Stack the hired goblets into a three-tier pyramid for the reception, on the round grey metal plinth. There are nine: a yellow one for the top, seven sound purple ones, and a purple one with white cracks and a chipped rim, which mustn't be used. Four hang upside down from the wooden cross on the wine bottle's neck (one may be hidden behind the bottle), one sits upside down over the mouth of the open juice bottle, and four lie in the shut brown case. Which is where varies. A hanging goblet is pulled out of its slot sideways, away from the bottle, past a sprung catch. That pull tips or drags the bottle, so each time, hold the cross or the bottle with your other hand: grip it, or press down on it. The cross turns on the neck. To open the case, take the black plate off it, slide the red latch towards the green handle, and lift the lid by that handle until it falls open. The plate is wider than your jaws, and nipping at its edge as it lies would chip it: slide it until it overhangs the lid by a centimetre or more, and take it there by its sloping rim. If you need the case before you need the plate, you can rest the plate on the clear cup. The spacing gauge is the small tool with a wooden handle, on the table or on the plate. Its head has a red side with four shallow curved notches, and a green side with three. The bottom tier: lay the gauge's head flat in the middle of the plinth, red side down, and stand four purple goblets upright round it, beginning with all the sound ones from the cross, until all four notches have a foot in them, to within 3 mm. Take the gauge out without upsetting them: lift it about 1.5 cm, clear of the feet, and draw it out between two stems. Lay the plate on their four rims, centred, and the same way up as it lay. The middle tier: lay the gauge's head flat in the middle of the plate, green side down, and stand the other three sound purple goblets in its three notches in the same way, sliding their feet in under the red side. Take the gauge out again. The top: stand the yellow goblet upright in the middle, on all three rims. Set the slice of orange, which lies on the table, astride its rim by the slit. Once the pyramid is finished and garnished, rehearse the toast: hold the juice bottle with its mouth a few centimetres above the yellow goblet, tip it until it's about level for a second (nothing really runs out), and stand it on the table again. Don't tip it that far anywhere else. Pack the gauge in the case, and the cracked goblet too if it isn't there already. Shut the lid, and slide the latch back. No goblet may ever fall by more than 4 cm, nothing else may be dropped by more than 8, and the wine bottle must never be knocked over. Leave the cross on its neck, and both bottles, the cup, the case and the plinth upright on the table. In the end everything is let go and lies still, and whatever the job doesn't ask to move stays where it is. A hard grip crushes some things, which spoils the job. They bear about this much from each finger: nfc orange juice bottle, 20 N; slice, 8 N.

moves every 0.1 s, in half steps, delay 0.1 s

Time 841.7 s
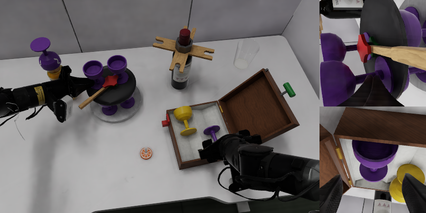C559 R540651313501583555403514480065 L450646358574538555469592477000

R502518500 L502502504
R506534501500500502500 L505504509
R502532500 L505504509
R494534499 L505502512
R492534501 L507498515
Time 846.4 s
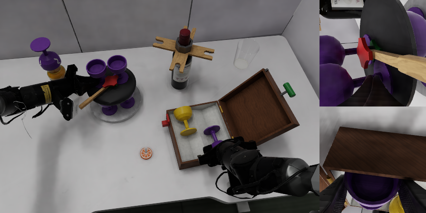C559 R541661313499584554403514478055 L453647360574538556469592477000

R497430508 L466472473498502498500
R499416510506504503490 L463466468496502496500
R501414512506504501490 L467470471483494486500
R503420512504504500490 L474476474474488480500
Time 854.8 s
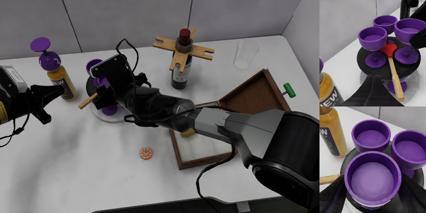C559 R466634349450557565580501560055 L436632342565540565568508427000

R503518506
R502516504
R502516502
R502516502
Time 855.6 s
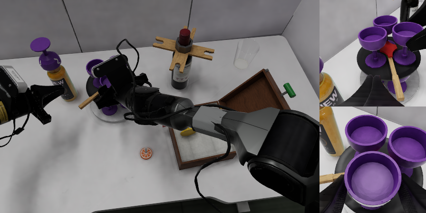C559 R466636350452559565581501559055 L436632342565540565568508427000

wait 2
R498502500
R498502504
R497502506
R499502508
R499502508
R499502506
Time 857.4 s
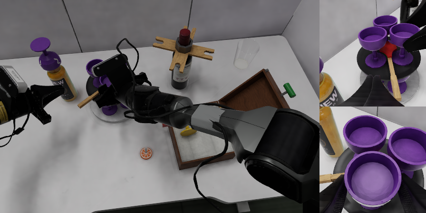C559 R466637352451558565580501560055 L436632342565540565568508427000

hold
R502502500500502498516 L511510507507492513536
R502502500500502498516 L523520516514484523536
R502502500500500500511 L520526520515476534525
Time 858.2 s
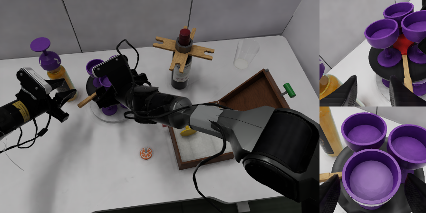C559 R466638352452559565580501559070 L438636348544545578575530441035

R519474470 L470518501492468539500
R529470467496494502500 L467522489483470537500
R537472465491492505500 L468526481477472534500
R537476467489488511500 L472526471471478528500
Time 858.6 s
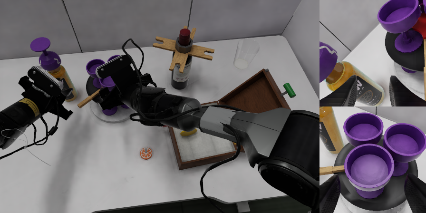C559 R470634348451559564580501560070 L434639349519555581576544453035

R534478475488486517500 L479522470470484523500
R530480475492486521500 L489516469466490517500
R526478474496486524500 L497514468467494513500
R527480468502490524500 L505514466463498507500
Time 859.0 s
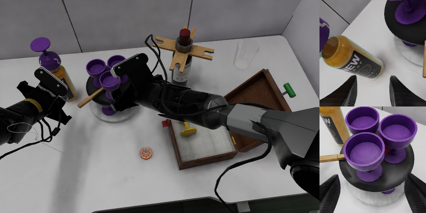C559 R476632344442559557575511565070 L430643345505569572576544452035

R529480467506490523500 L513514463462502501500
R534484461514494521500 L527508464459510492500
R536490457522498520500 L537504465457512486500
R542498458529504517500 L543498474461516482500
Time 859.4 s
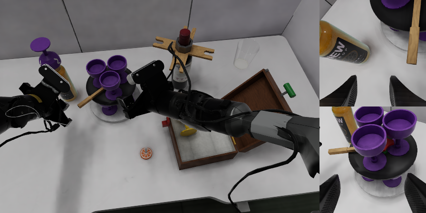C559 R481631338433551554570518569070 L432644340505583556576533444035

R543502464531510511500 L540498482468516481500
R533500467530508507500 L532500485473514484500
R526496476526508504500 L525502488479512486500
R522494482522508504500 L523500492483510488500
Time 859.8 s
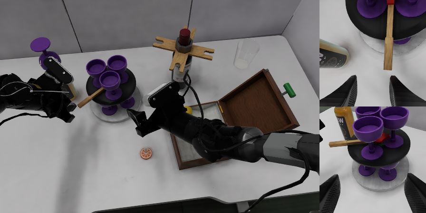C559 R487633332433542561571513570070 L438643338516589543575518436035

R520494484520506504500 L521498494487510489500
R517494486518506504500 L516496495489510489500
R515496487516506501500 L516496495489510491500
R513498487514506501500 L514496495489508491500
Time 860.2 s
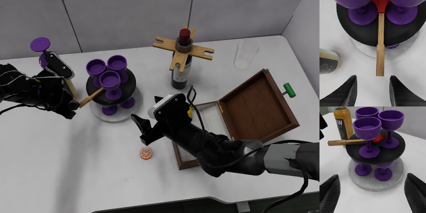C559 R490634329434534567572506569070 L441641339525590537573508432035

R515500487514506501500 L516498495489508491500
R515504487514506499500 L514498495491508491500
R513504493510504499500 L511500493493508493500
R508504497506504499500 L507502493494506497500
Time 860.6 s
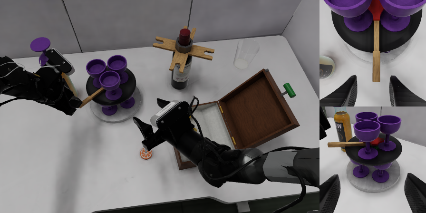C559 R491633327435529570574502568070 L443640339530590533572502430035

R506502499 L505504492496504500500
R506504499 L503506492
R506504499 L503506492
R506504499 L503506492
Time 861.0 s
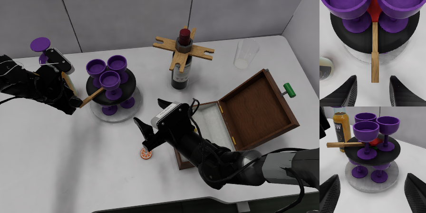C559 R492633327435528571574501567070 L443640339531589533571501430035

R504504498 L503506492
L503504494
L502502496
hold
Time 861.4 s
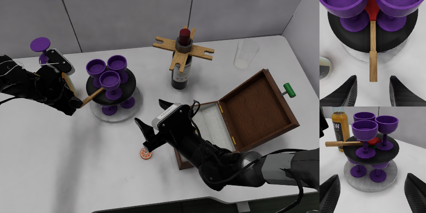C559 R492634327436528572575500567070 L443640339531590531571500429035

hold
hold
L504516504
L509526509
L511532513
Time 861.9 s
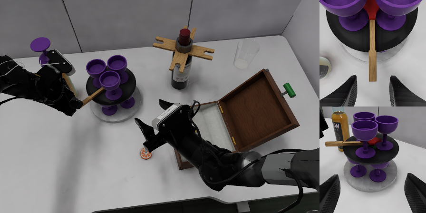C559 R492634327436527572575500567070 L443641339531590530571499429035

L511524513
L509520511
L509518509
L509518509
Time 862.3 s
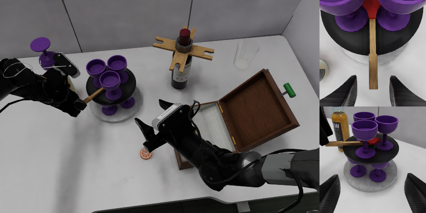C559 R492634327436528572575500567070 L445645340531590530570500429035

L509518509
L509518509
L509518509
L507512507
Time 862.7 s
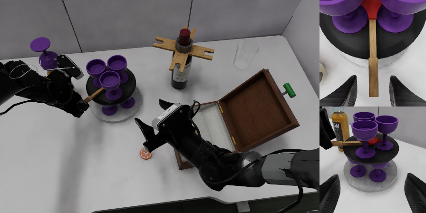C559 R492634327436528572575500567070 L446648341531590530570500429035

L506508505
L504504502
L504502502
hold
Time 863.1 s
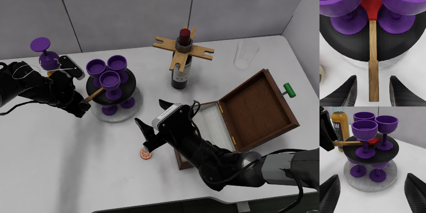C559 R492634327436528572575500567070 L446649342531590530570500429035

hold
hold
L500500500500498498465
L500500500500498500465
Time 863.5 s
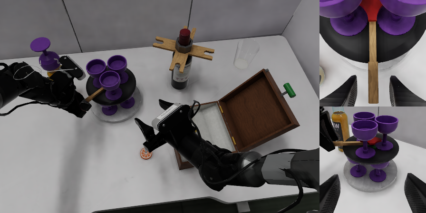C559 R492634327436528572575500567070 L446649342531590531571500429028

L500500500500498500479
L500500500500498500490
L500500500500500500490
L498500500500500500490
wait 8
L502494500
L502486500504500500490
L502480502
L500476504506500501490
L500476504506500499490
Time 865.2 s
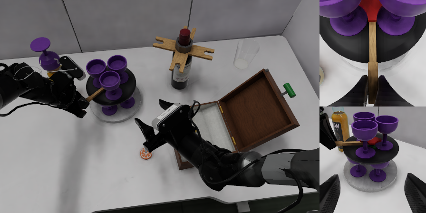C559 R492634327436528572575500567070 L447649342531590531571500429011

L500478504506500499490
L502480504
L502482504
L502480504
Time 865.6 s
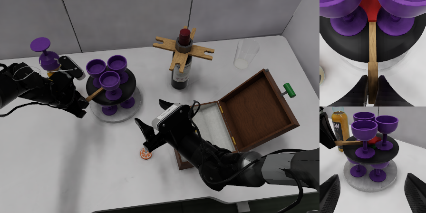C559 R492634327436528572575500567070 L446649342531590531571500429011

L502482504
L502484504
L502490504
L502494502
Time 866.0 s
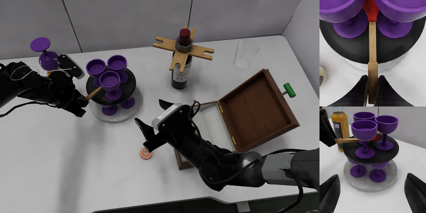C559 R492634327436528572575500567070 L447647342532589533571501429011

L502496502
L500496502
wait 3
R508510505484500497460 L496498498
R515522507471502491460 L491498491500498500490
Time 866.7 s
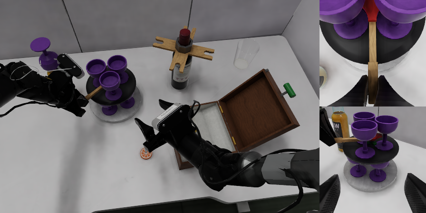C559 R492634327436528572575500567063 L447646342532589533571501429011

R521528510459504488467 L487498485498496502490
R521524510457504490486 L484502476496494502490
R521520512457504492500 L480506472496494502490
R523520510455506492500 L477508470494494501490
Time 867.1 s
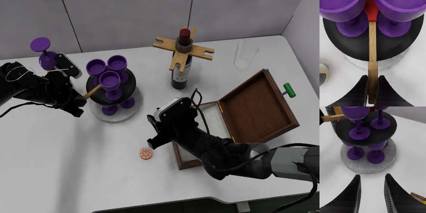C559 R496639327440544566576507565024 L446645341531589534571502430011

R523516508455504490500 L475508470494494501490
R524514506457504490500 L477508468496494502490
R526514506457506490500 L475508466494494501490
R528514505457508488500 L475508466496494502490
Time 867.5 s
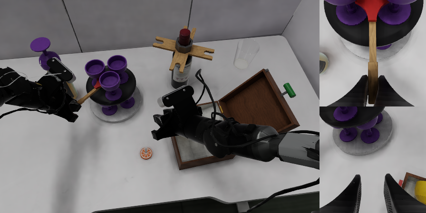C559 R500644329446565553580520557023 L442645336530589534574501433011

R532512503457508488500 L470508459494492501490
R534514501455508488500 L466508451494490501490
R536516499455508486500 L463506444494488501490
R537516495455510486500 L461504442496486502490
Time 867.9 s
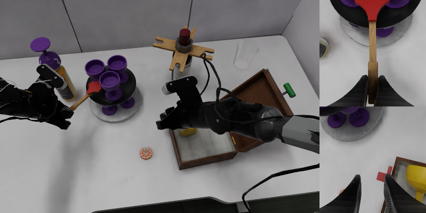C559 R505646330453579539584527547023 L438644330528590534577500436011

R539516493455510486500 L461498442498486502490
R539514493457510484500 L465494447500486502490
R531510495469506487500 L473496461500490502490
R532508497471506487500 L486502477
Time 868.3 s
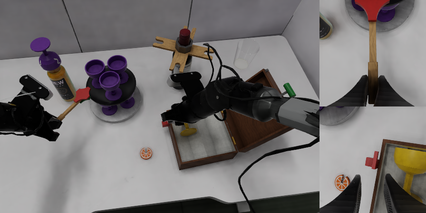C559 R510649329460589522588531535023 L433642322525589537581501442011

R534508499471506487500 L493508487
R532508501473506488500 L495510489
R530508501477504488500 L495510491
R526506502483504490500 L495512491
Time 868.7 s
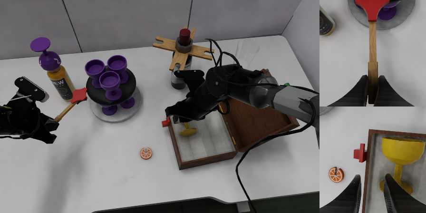C559 R514650329465593510591531527023 L432641321525589538582501443011

R526504504485504491500 L497510494
R524504506485504491500 L498506496
R524504506485502491500 L498504498
R524504504487502491500
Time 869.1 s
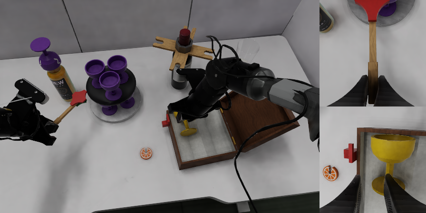C559 R516652330469595504593530523023 L431642320524590537582501443011

R518502502491502493500
R514498501494500495500
R510496501
R510496501
